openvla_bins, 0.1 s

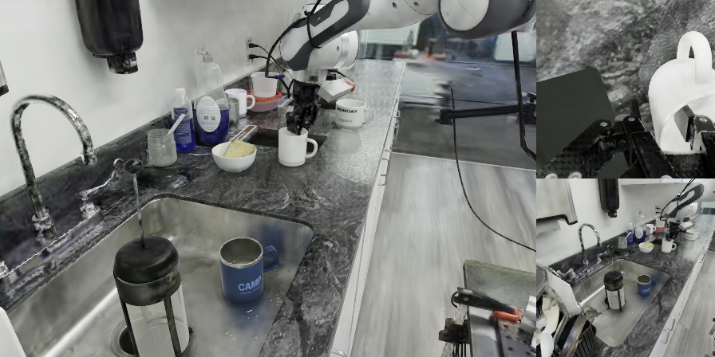R 88 -112 1082, -9 86 51, -59 36 -72, 37. Camera 601, 0 -89 -45

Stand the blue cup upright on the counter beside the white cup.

128 125 126 127 128 128 122
